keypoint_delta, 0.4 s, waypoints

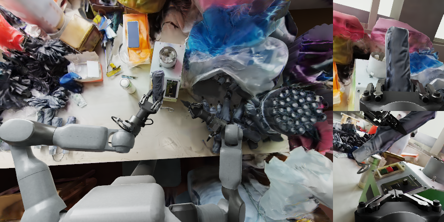R 79 863 109, -79 24 56, 44 -42 80, 0. L -37 759 146, 49 24 83, 86 -26 -43, 48. Camera 1082, 0 100 6, 100 0 0

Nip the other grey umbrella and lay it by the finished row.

R500500500500500500500500500 L506426616495432497575403470
